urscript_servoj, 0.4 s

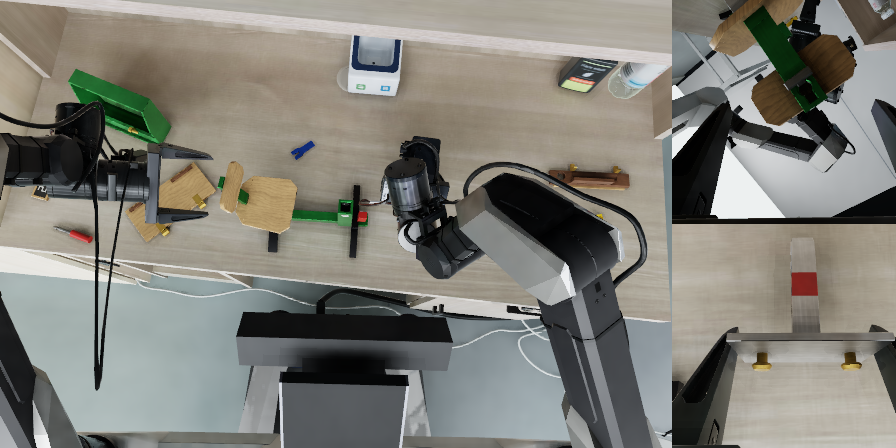R joints 35 136 -57 -48 -36 20, 434 -131 47, 74 -9 -67, -12 -99 0, 76. L joints 3 121 -66 15 -68 -57, 366 202 159, 8 -92 -38, 81 -17 57, 83. Camera 152 -2 830, 23 0 -97, 2 -100 0
servoj([0.6102, 2.3716, -0.9952, -0.8406, -0.6262, 0.3506]) # right
rq_move(73) # right
servoj([0.0479, 2.1068, -1.1461, 0.2546, -1.1950, -0.9980]) # left
rq_move(56) # left

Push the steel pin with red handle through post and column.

servoj([0.6405, 2.2787, -1.0923, -0.5252, -0.6345, 0.5673]) # right
rq_move(171) # right
rq_move(60) # left
